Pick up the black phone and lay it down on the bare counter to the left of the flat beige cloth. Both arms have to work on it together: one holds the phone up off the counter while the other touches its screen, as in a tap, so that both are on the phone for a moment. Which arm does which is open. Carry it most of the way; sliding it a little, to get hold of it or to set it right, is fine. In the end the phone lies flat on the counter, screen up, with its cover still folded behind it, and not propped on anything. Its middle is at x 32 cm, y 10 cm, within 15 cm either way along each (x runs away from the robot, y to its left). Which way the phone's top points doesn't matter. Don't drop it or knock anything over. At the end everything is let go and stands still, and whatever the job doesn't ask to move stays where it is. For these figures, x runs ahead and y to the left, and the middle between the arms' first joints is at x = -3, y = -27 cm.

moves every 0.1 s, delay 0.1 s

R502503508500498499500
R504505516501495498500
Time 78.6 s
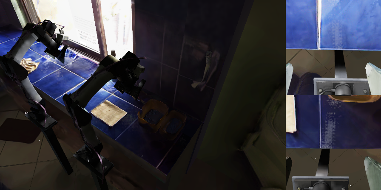C543 R483679441529587541582499443087 L360675526527588540582501443087

R508511532501490497500
R509516545501485496500
R511523556502478494460
R511528561502474493460
R510531563502469492460
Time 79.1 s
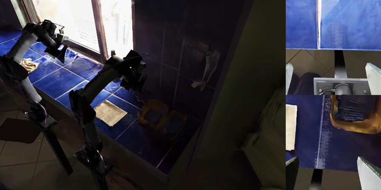C543 R489684457529583548589495455059 L360675526527588540582501443087

R508533565502467492460
R508536564502465491460
R507538563503463491481
R507541561503462491500
R507543560503462491500
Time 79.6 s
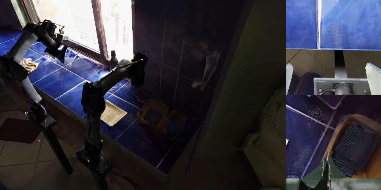C543 R497698484518578560598484491000 L360675526527588540582501443087

R507545560504462490500
R508541561506463489500
R511536561508464489500
R513533561509465489500
R513530554509470490500
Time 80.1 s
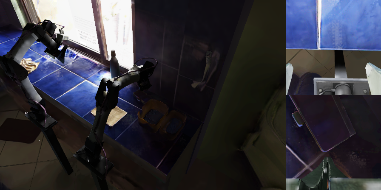C543 R502722505499577563592475531000 L360675526527588540582501443087

R512528547509475492500
R510517537508483494500
R509509531507489496500
R507500523507493497500
R505497518506495498500
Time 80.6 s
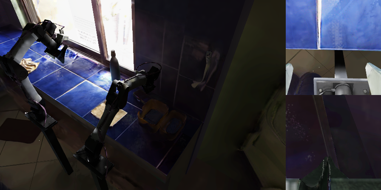C543 R507737517490576565582469549000 L360675526527588540582501443087

R502494514505496499500
R502492513505496499500
R500492511505497499500
R500492509504497499500
R499493508504497500500
